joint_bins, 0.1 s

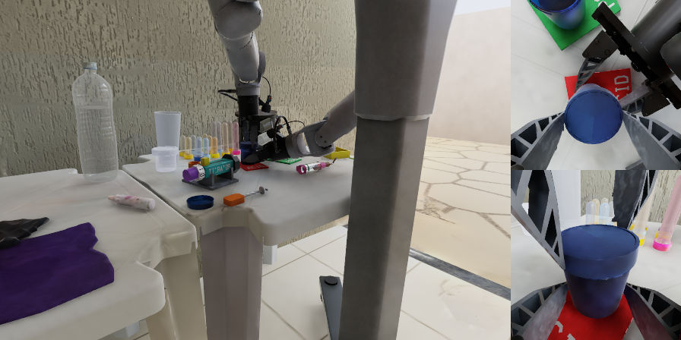R joints -61 -68 1 -63 53 -24 -28, 465 7 20, 85 39 -34, 42 -91 0, 53. L joints 27 -84 -2 -49 12 23 -70, 467 12 74, 0 0 -100, -93 36 0, 58. Camera -316 613 254, 75 -61 -27, -63 -78 -1

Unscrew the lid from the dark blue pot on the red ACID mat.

128 128 128 128 128 128 128 139 126 128 133 129 121 128 131 148
